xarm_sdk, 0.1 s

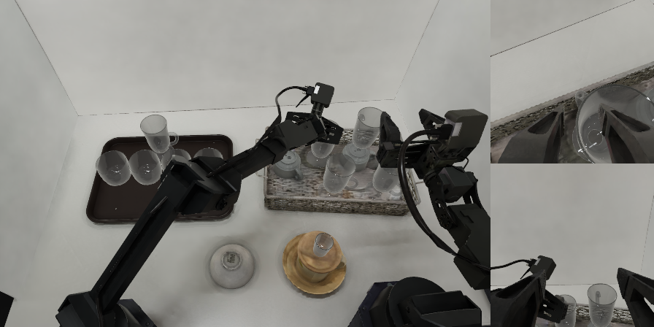R 295 -284 389, 100 5 -3, 4 -100 -3, 67. L 506 -208 137, 67 -36 -64, -48 -88 0, 30. Camera -105 34 832, 58 -4 -81, -7 -100 0
right.set_servo_cartesian([294.7, -284.0, 389.5, -133.6, -87.4, -43.8])
right.set_gripper_position(850)
left.set_servo_cartesian([506.5, -208.0, 137.1, -179.6, -50.0, -29.0])
left.set_gripper_position(378)

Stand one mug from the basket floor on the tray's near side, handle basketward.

left.set_servo_cartesian([506.3, -206.0, 135.1, -179.0, -49.4, -29.5])
left.set_gripper_position(387)
